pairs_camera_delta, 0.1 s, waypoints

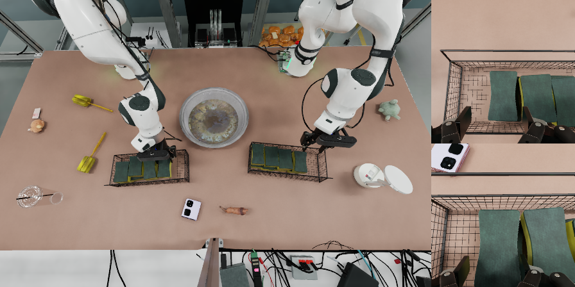R -248 87 877, 3 66 75, -100 8 -3, 68. L 423 29 790, -3 64 77, -99 -11 5, 68. Camera 931, -1 -34 -94

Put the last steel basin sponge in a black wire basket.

R: position x=-44 y=-29 z=-19 rotation rx=+1.3 ry=+0.2 rz=-0.5 grip=-3 | L: position x=+0 y=+0 z=+1 rotation rx=+0.2 ry=-0.2 rz=-0.3 grip=-1
